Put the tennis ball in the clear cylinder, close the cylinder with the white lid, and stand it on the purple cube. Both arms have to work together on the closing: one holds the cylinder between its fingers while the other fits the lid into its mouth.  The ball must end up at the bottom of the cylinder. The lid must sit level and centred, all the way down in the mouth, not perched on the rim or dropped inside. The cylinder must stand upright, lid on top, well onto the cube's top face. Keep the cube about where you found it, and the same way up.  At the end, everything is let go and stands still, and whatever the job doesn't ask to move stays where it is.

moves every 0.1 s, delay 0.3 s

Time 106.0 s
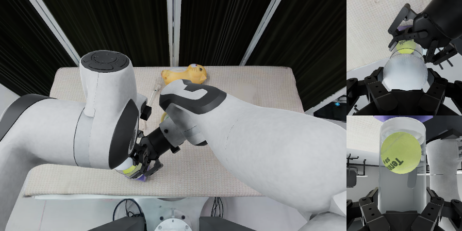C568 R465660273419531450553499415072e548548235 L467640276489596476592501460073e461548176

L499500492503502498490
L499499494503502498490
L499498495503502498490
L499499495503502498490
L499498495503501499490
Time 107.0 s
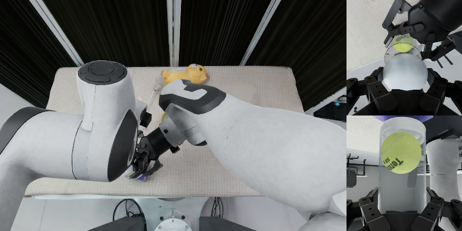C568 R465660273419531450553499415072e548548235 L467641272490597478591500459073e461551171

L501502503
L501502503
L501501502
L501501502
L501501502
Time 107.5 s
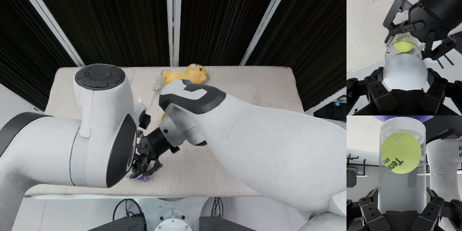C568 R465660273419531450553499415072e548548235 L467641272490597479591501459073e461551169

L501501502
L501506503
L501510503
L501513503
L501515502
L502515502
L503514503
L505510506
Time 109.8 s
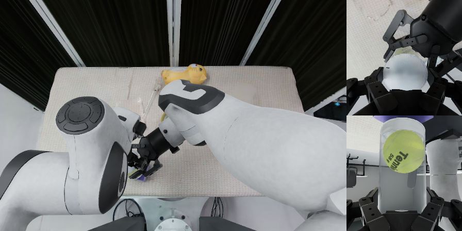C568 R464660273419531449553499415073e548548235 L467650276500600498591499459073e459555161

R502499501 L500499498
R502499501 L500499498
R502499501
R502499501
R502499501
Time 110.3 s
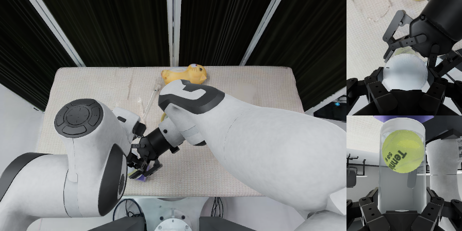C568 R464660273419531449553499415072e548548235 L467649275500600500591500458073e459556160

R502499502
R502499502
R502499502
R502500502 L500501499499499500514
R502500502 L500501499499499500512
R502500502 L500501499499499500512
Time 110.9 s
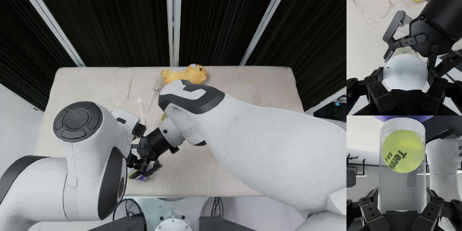C568 R464660273419530449553499415072e548548235 L467649275500600501591500458073e459557159

R502500501 L500500499499500500507
hold
R500503497 L501498501
R500504496 L501498501
R500504496 L501498501
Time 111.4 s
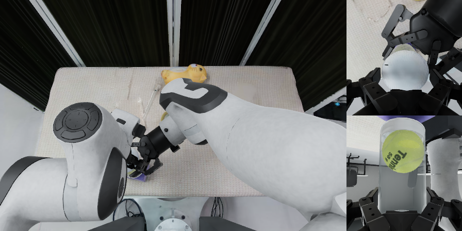C568 R465658274419530450552500415072e548548235 L467650275500600500591500458085e459557158

R500504496 L501498501
R500504496 L501498501
R500504497 L501498501
R500509498 L501488501
R500514499 L501477501
R500516500 L499467502
R500517502 L496462502
R499515503 L492463502502499502500
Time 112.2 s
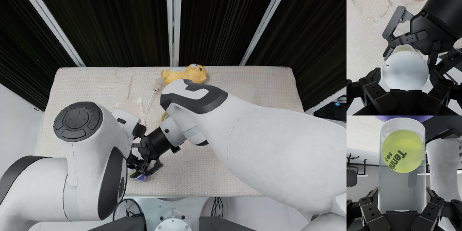C568 R465660273419530450552499415072e548548235 L468648275501600499591499458085e458557158

R498512504 L490468501502499503500
R498510505504500501490 L488476501502498504500
R497508506504500501490 L488481500501498504500
R497508506504500501490 L488484500501498504500
R497507505504500502490 L488485501501498504500
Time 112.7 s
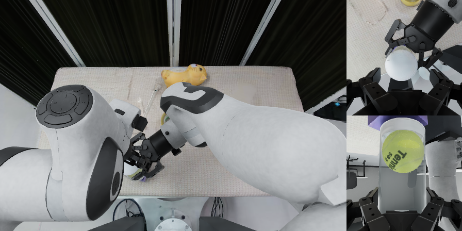C568 R466663272419530449552496415072e547549237 L471637275504600499590496457085e458558157

R497508505503500502490 L488485501501498504500
R497508505503500502490 L488485501501498504500
R497509505503500502490 L488486500501498504500
R497508505503500502490 L488487500501498504500
R496507506503500502490 L489490500501497504500
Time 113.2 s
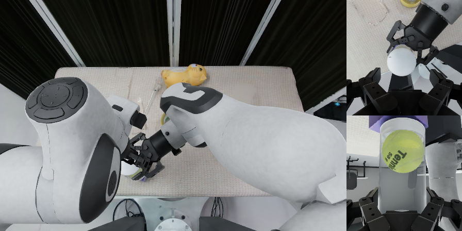C568 R466664272420531449552496415072e547549237 L471633275503600499590497457085e458559156

R496506506503500502490 L489493500501497504500
R496505506504500502490 L488495500501497504500
R496505507504500502490 L488496500501497504500
R496504507504500502490 L488496500501497504500
R496504506503500502490 L491496500501498503500
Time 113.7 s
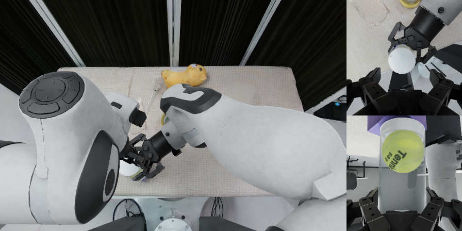C568 R466665272420531449552496415072e546550238 L471630275503600499590497457085e458559156

R496503505 L494497500
R497502504 L497498500
R498501503
hold
hold
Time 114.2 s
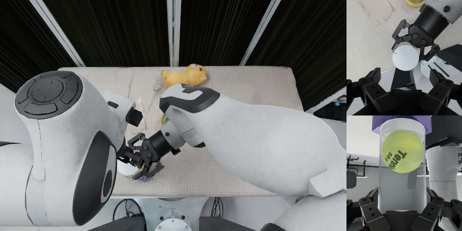C568 R465666273419531450553500415072e546550239 L468629275500600500591500459085e459559155

hold
R501499500500500500514
R501499499500500500513
R501499499500500500513
R501499499500500500509
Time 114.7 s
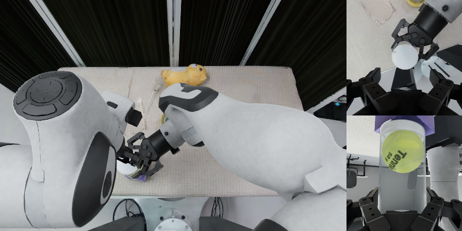C568 R465666274419531450553500415074e546551239 L467629275499600500591501459085e459560155

hold
hold
hold
hold
hold
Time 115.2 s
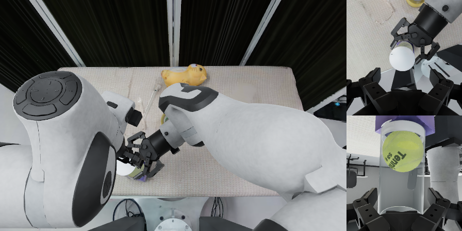C568 R465666274419531450553500415085e546551239 L467629275499600500591501459085e459560155

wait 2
R503499498
R505499496
R510497498
R515495500
R523492504
R530489507
R537476510
R542465513
R539457513
R535454512499498497500
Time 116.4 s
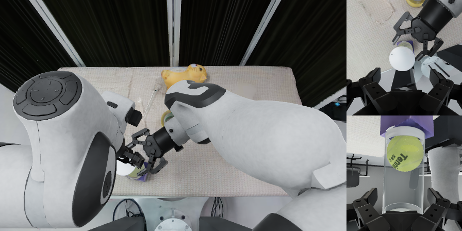C568 R470665278418530452551501414085e548550239 L467629275499600500591501459085e459560155

R524466506498498496500
R514479500498497496500
R508491495497497496500
R505498492496496496500
R506501492496497496500
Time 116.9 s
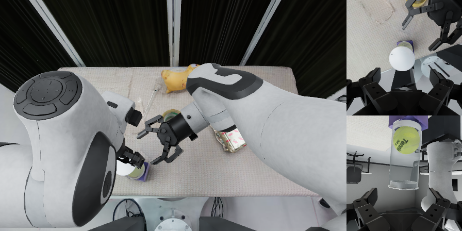C568 R480652284417530454550504413085e554547234 L468629275500600500591500459085e459559155

R506501493496497496500
R504500495497497497500
R503499497
hold
hold
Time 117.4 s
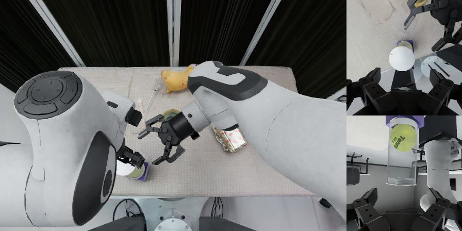C568 R481651282419531451552500414085e555546233 L468629275500600500591500459085e459559155

R499499502
R499499502
hold
hold
hold
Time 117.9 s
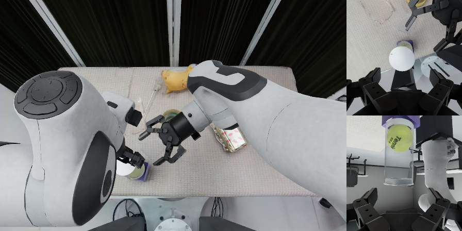C568 R481651282419531450553499415085e555546233 L467629275500600500591500459085e459559155

hold
hold
hold
hold
hold
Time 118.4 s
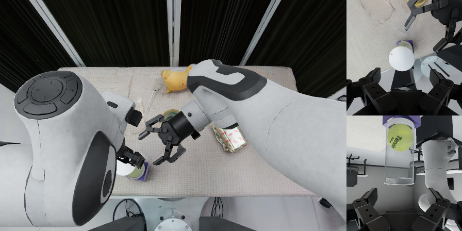C568 R481651282419531450553499415085e555546233 L468629275500600500591500459085e459559155

hold
hold
hold
hold
hold
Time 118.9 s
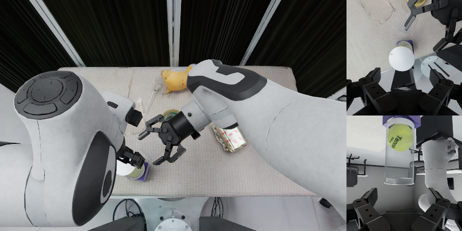C568 R481651282419531450553499415085e555546233 L468629275500600500591500459085e459559155

hold
hold
hold
hold
hold
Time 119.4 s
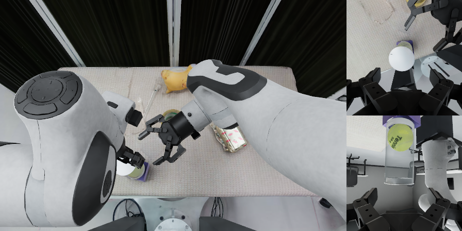C568 R481651282419531450553499415085e555546233 L468629275500600500591500459085e459559155

done
